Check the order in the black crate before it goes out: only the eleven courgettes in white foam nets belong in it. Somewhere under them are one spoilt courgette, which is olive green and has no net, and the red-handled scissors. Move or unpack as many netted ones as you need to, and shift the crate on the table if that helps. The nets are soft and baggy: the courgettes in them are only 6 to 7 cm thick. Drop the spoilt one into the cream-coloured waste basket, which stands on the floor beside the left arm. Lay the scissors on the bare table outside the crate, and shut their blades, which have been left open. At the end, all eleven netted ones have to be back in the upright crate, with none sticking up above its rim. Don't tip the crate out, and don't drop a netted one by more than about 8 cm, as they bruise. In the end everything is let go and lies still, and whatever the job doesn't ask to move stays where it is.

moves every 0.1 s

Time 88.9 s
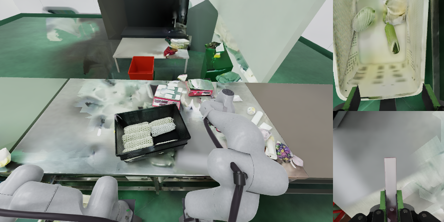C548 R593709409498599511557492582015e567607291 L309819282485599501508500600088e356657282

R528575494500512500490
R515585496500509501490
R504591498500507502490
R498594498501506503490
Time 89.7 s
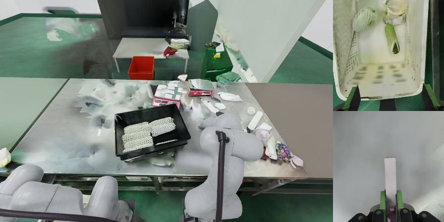C548 R600759408501600510563492577015e568617320 L309819282485599501508500600088e356657282

R498548498501502502490
R499536499502503502490
R500523501502503502490
R500515502502503502490
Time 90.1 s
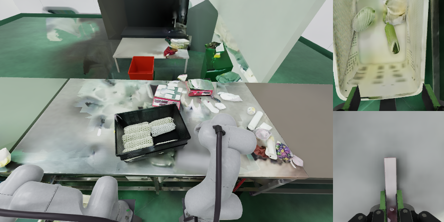C548 R599771407500600509563493577015e569623328 L309819282485599501508500600088e356657282

R500508502502503502490
R500504502502502502490
R500502501502502502530
R500500501502502502530
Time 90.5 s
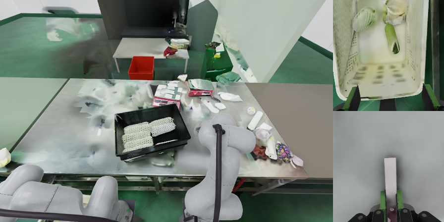C548 R599773408500600509563493577020e570624329 L309819282485599501508500600088e356657282

R500500500502503501530
R500500500502503501520
R499500499502503501508
hold
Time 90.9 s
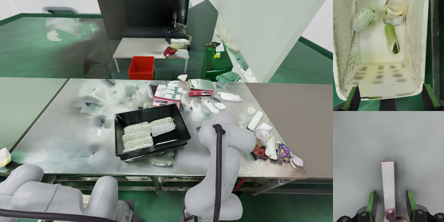C548 R599773408499599511564492576045e570624329 L309819282485599501508500600088e356657282

R499501498
R499501497
R499500497
R499500497
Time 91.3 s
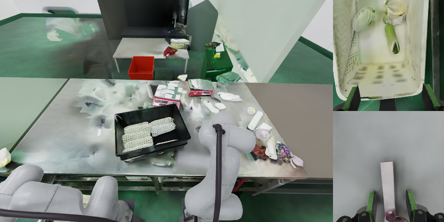C548 R600773408499599511565492575045e570624330 L309819282485599501508500600088e356657282

R499499497
R499499498
R499494499
R499490499
R499479499500500500510
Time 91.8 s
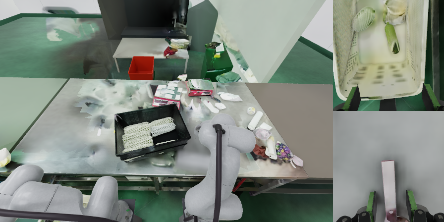C548 R600773408499599511565492575046e570624329 L309819282485599501508500600088e356657282

R499469499500500500510
R498453498499500501520
R498441495498500501512
R498433492497500500522
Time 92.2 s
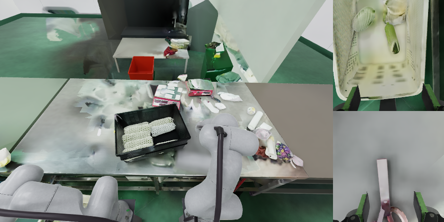C548 R600763410498599513565491576067e569620324 L309819282485599501508500600088e356657282

R498429491497500500512
R498437489497501499518
R498446488497501499508
R499461488497501499510
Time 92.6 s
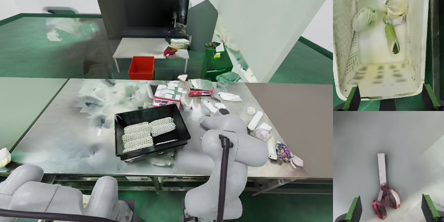C548 R599746411497599513565492576085e568614312 L309819282485599501508500600088e356657282

R500473488497501498500
R502485489497501498500
R502491489497501498500
R502494490496501498500
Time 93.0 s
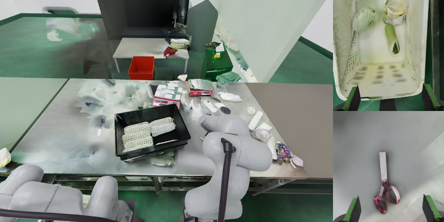C548 R598742410497599514564492576088e568612309 L309819282485599501508500600088e356657282

R503494491496501498500
R503494492497501498500
R503494492497501498500
R502494493497501498500
